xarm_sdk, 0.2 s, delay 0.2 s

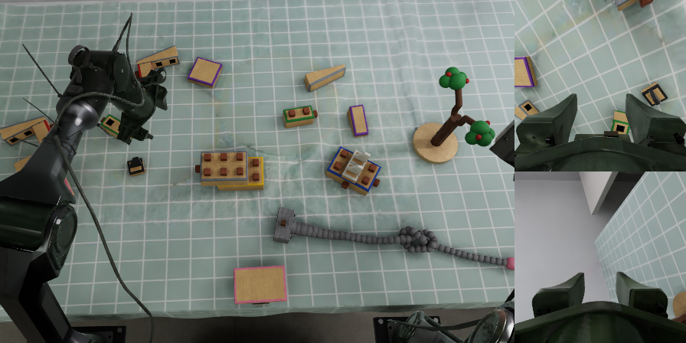R 332 -518 207, 78 -47 -41, -32 27 -91, 35. L 431 182 101, 16 -13 -98, -88 43 -20, 58. Camera 3 -12 856, 38 -1 -93, -3 -100 0
right.set_servo_cartesian([332.1, -517.9, 207.1, -114.3, 3.6, -122.5])
right.set_gripper_position(301)
left.set_servo_cartesian([430.5, 181.8, 101.2, -168.4, -2.6, -116.4])
left.set_gripper_position(495)

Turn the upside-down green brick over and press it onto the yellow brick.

right.set_servo_cartesian([358.6, -460.0, 229.3, -108.1, 8.4, -109.4])
right.set_gripper_position(302)
left.set_servo_cartesian([442.4, 231.3, 88.3, -174.3, 8.8, -121.3])
left.set_gripper_position(490)
